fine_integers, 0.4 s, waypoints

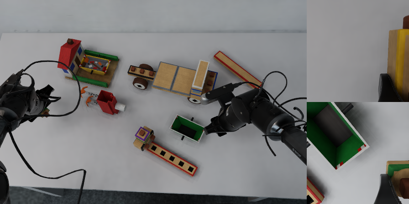R 268 -158 87, 11 10 -99, 41 -91 -5, 30. L 329 394 95, 29 25 -92, 77 -63 7, 31. Camera 1 -6 849, 41 6 -91, 1 -100 -6
26804,-15769,8700,-29927,-6376,-2014,3014,32894,39387,9492,-26908,-13026,-5728,3116

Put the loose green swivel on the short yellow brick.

26005,-10538,15237,-27375,-7363,-4007,0,33843,33560,17309,-28627,-6573,-9069,0
